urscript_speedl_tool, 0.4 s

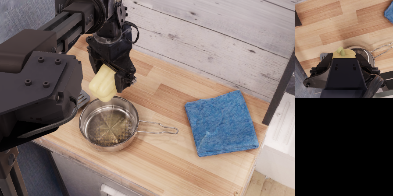R -57 507 401, 0 100 0, 72 0 -69, 40. Camera 586, 0 82 58, 100 0 0

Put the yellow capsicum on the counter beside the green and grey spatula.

speedl(in_tool([0.060, -0.052, 0.042, -0.01, -0.01, 0.29]), a=5)
rq_move(115)
